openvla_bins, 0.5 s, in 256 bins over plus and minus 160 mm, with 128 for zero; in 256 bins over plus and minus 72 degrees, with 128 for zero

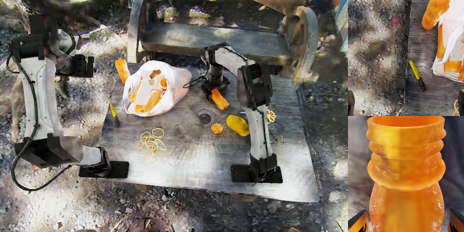R 199 -103 1013, 11 62 77, 86 -46 24, 76. L -325 -156 726, 2 0 100, 100 2 -2, 98. Camera 878, -1 -46 -89

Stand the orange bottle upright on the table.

128 128 128 128 128 128 196 128 128 128 128 128 128 255
